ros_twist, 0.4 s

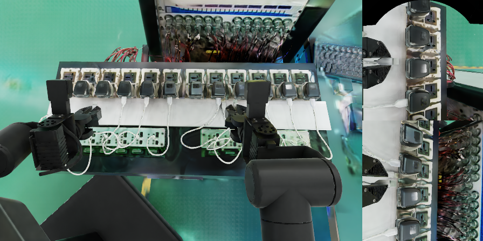R 530 -57 86, 43 51 -74, 76 -65 -1, 15. L 228 237 57, 44 46 -77, 72 -69 1, 15. Camera 229 -148 724, 24 26 -94, 73 -68 0

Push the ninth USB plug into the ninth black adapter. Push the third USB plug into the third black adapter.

right_twist: {linear: {x: 0.020, y: -0.021, z: -0.015}, angular: {x: -0.01, y: 0.00, z: 0.01}}
right_gripper: {position: 0.000}
left_twist: {linear: {x: 0.015, y: -0.013, z: -0.009}, angular: {x: 0.00, y: 0.00, z: 0.00}}
left_gripper: {position: 0.000}
